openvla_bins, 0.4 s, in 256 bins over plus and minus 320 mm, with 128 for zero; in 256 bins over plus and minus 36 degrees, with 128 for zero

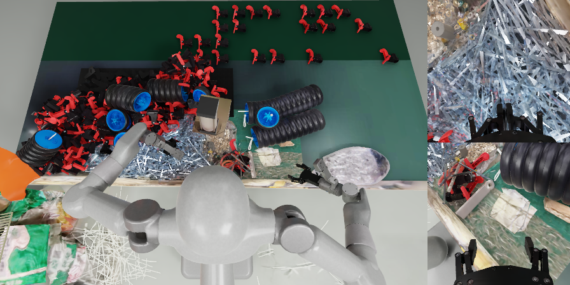R 403 143 1155, -67 -29 68, 65 -67 35, 71. L -204 34 1232, 38 26 89, -49 87 -4, 5. Camera 1281, -1 -30 -95

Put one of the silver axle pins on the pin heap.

128 128 128 128 128 128 255 128 130 133 127 128 128 5
